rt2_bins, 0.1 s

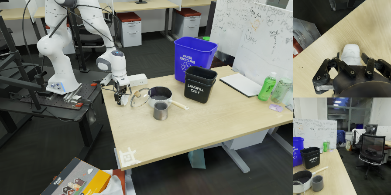R 409 -47 23, 0 0 -100, 11 99 0, 78. Camera 769 -1012 815, -15 78 -60, 98 19 0

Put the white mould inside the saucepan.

0 128 128 128 128 128 128 42
